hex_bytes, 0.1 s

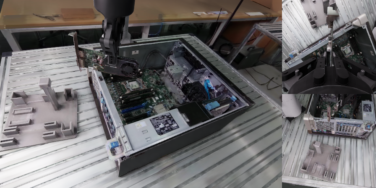R -37 218 306, -1 100 2, 10 -2 99, 15. Camera 492, 11 75 65, 99 -15 0

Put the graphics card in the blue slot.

74D8238008087F8715FFF
